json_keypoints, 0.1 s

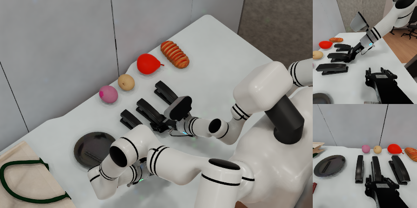R 448 -12 16, 76 7 -64, 9 -100 0, 44. L 291 88 41, -2 -77 -64, -100 3 0, 47. Camera -230 621 1426, 43 -39 -82, -68 -74 0
{"right": {"points": [356.2, -20.1, 92.9, 445.1, 20.1, 16.0, 450.8, -43.7, 15.9]}, "left": {"points": [294.3, 180.0, 118.3, 257.9, 89.1, 41.2, 325.1, 87.2, 41.0]}}

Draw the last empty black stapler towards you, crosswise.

{"right": {"points": [355.8, -21.9, 91.6, 444.8, 19.5, 14.7, 450.5, -48.0, 14.8]}, "left": {"points": [294.5, 180.0, 118.3, 257.7, 89.1, 41.2, 325.7, 87.2, 41.1]}}
